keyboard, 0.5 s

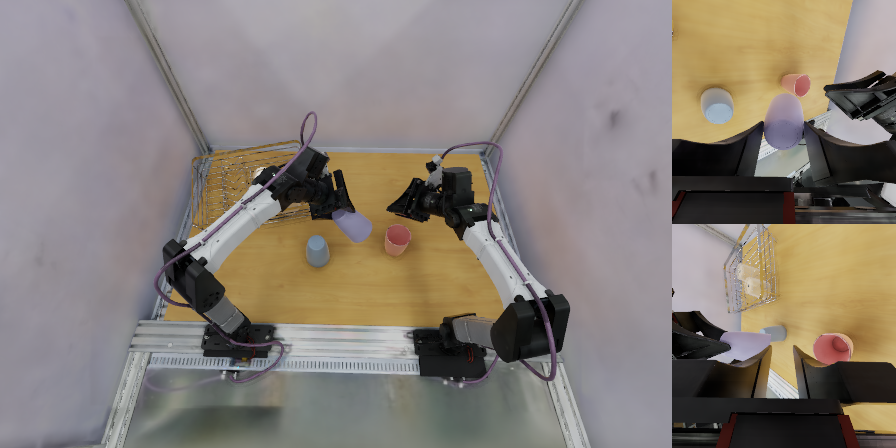R 168 717 483, -60 54 59, 72 68 11, 34. L 14 693 459, 53 76 37, 82 -57 -1, 62. Camera 945, 0 86 52, 100 0 0

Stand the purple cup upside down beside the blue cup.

R> d32 f28 w4 k3 q4 l20 L> d18 f45 s7 i4 j20 x41
